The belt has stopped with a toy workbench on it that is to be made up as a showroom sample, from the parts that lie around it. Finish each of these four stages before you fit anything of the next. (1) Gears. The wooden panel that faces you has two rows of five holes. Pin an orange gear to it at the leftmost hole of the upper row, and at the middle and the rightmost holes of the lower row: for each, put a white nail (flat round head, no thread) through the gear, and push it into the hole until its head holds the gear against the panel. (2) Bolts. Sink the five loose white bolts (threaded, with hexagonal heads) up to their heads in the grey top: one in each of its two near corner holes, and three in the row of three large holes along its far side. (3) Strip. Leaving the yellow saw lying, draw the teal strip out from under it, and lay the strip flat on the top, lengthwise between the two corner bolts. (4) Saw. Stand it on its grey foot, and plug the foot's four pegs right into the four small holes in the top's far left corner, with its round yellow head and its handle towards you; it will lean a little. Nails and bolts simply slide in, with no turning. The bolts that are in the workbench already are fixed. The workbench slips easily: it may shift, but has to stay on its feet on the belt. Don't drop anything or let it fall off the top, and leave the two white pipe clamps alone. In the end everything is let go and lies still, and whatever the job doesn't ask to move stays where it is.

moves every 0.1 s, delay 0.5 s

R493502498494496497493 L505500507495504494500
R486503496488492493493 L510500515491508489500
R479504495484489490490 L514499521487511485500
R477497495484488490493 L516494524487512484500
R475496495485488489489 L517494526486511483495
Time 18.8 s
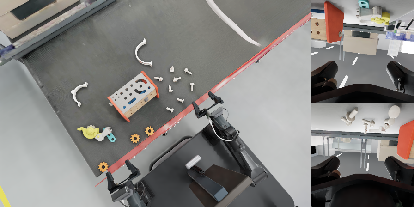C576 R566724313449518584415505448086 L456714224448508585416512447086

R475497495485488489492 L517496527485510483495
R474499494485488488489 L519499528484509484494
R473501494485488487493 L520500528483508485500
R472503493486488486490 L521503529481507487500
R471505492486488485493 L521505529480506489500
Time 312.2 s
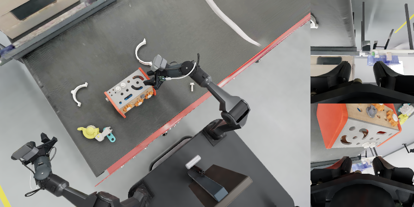C576 R492696330419559502474467409039 L362703256444549567424500435038

R523516517493513492500
R522518516494513492500
R523518516493513492500
R516515514496510494500
R512514513496509495500
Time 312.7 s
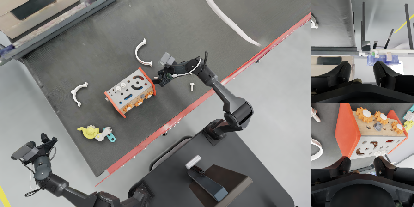C576 R504699332430571504456461419043 L362703256444549567424500435038

R511514512497508496500
R511514512497508496500
R510514512498508496500
R508513512498507496500
R507513512498507497500
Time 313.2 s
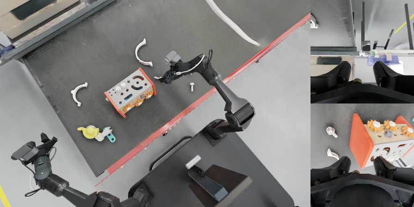C576 R513703335438579506442460429043 L362703256444549567424500435038

R507513512498506497500
R507513512499506497500
R506512511499505497500
R503511510500504498500
R501509509500503499500
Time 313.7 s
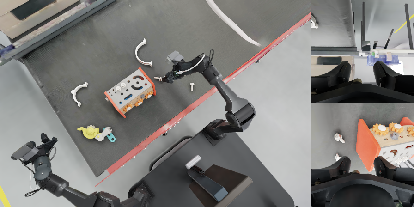C576 R517705336443582507435461434043 L362703256444549567424500435038

R500509510500503500500
R500509509
R500509509
R499508509
R499507510
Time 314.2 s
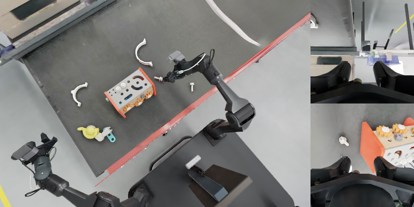C576 R519707337446584507432462437043 L362703256444549567424500435038

R499507510
R498507509
R498507509
R498507509
R498507509
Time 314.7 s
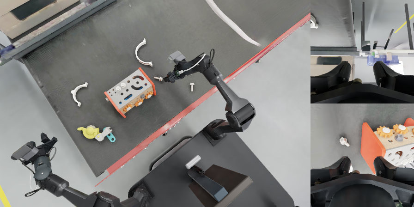C576 R520707337446584507432462438043 L362703256444549567424500435038

R498507509
R498507509
R498506509
R498506507
R499505505
R499505504
R499504503
R499504503
R499504503
R499504503
R499504503
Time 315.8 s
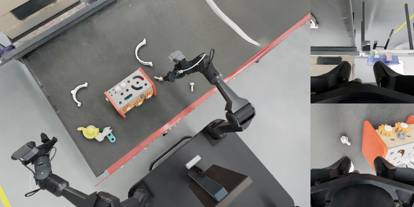C576 R520708338446584509431462439043 L362703256444549567424500435038

R499503503
R499503502
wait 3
R513508503497506495500
R525517506494511491500
R524516506494511491500
R529520506493512490500
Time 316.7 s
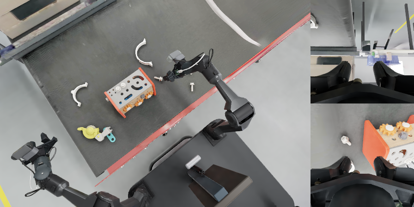C576 R520709339446584509431462439043 L362703256444549567424500435038

R532523507493513488500
R528521506494511490500
R530524505493512489500
R532526505493513488500
R529523504494512489500
R532526502493512487500
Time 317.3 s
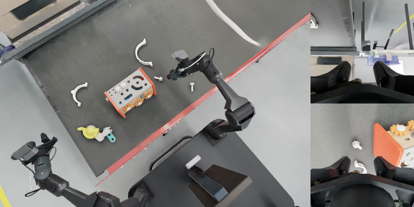C576 R527714342455588511420465451043 L362703256444549567424500435038

R534528501492512487500
R532527500493511487500
R534529498492511487500
R535529496492510486500
R535529495492510486500
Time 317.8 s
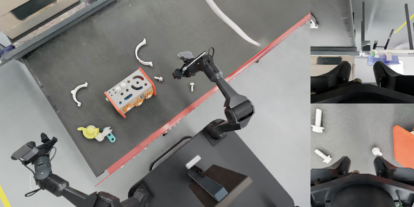C576 R537722344468594510409472469043 L362703256444549567424500435038

R532526495493508487500
R528522495494506489500
R524517496495504490500
R521514496496503491500
R519512495497503492500
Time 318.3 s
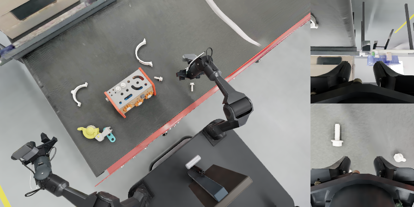C576 R548733345482598505402483487043 L362703256444549567424500435038

R517511495497502492500
R517510495497501492500
R516509495496501492500
R517509495496501493500
R516508495496501493500
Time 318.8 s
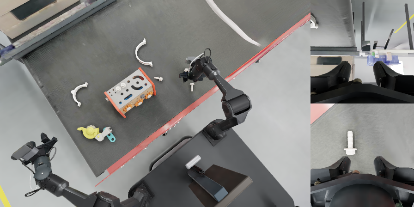C576 R555740344491600500400491496043 L362703256444549567424500435038

R515506495497500494500
R513504495498500494500
R511503495498499494500
R511502495498499494500
R510502495498498495500
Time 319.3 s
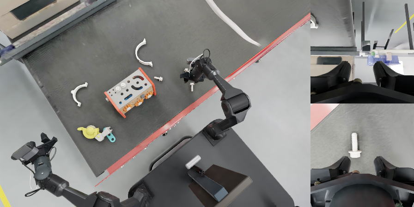C576 R557743344494600499400494500043 L362703256444549567424500435038

R510502494498498495500
R510502495498498495500
R510502494497498495500
R510501495497498495500
R510501495498498495500
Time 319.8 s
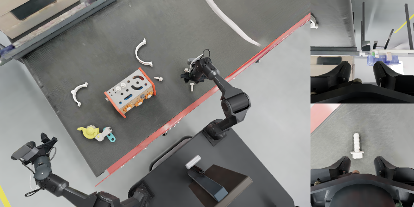C576 R558744344495600499400495502043 L362703256444549567424500435038

R510501495498498495500
R510501495498498495500
R510501495498498495500
R510501495498498495500
R511501494498498495500
R512501494498498495500
R512501494498498495500
R511500494498498495500
R511500495498498495500
R511500495498498495500
R510500495498498495500
R510500495498498495500
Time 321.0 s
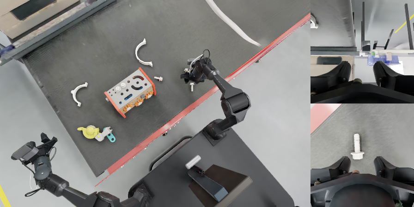C576 R558744344495600498400495502043 L362703256444549567424500435038

R510499495498498495500
R510500495498498495500
R510500495498498495500
R510500495498498495500
R510500495498498495500
R510500495498498495500
R509499496498498496500
R508499495498498497500
R507500495498498497500
R507500495498498496500
R507500495498499496500
R507499495498499497500
R507499495498499497500
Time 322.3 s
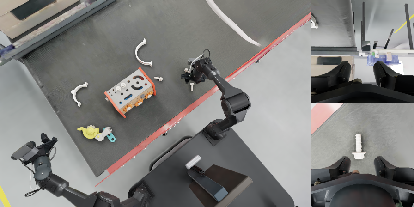C576 R559745344496600498400496501043 L362703256444549567424500435038

R507500495498499497500
R507500495498499497500
R507500495498499497500
R507500495498499497500
R506500495498499497500
R506499496498499497500
R504499497499499497500
R503499497
R502499498
R501499498
R501499498
R501499498
